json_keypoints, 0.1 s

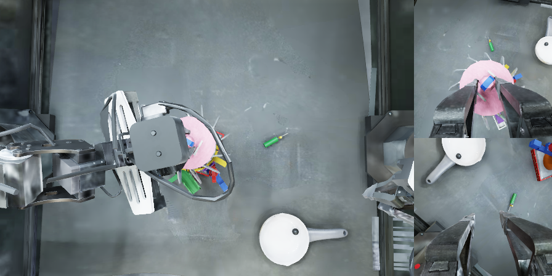R -77 -277 237, -17 38 -91, 60 77 21, 29. L 14 37 293, 19 -68 -71, -96 -26 0, 17. Camera -4 6 721, 6 0 -100, 0 -100 0
{"right": {"points": [-56.1, -322.9, 345.7, -91.6, -295.9, 231.6, -62.0, -257.7, 242.1]}, "left": {"points": [-8.4, 118.1, 378.3, -4.0, 31.9, 292.8, 32.1, 41.7, 293.0]}}

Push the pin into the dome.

{"right": {"points": [-40.2, -276.9, 314.2, -74.7, -256.6, 198.3, -40.5, -220.3, 205.4]}, "left": {"points": [-8.5, 117.3, 376.2, 3.8, 34.0, 290.1, 23.2, 39.1, 290.3]}}
